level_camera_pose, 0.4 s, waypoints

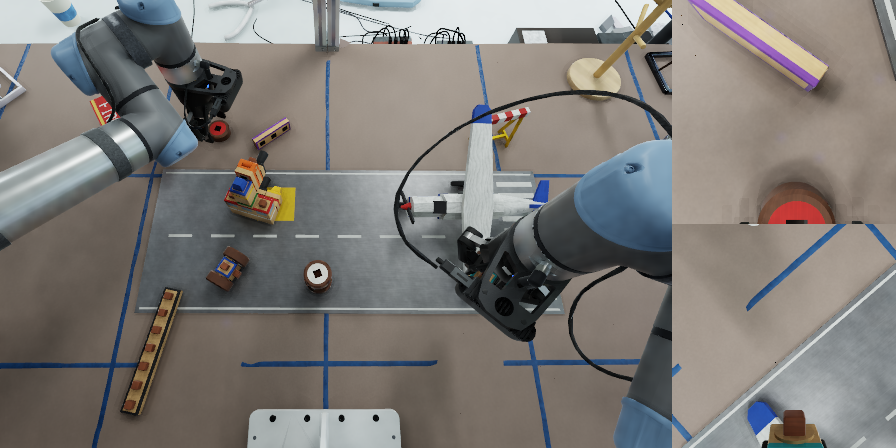R 227 517 104, 1 100 1, -75 0 66, 32. L -277 666 484, 1 100 0, -28 0 -96, 69. Camera 691, 1 94 35, 100 -1 0
R557629276501600501425500566032 L431667371501600500472500404069

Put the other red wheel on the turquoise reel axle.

R557629276501600501425500566000 L432670371501600500472500404065
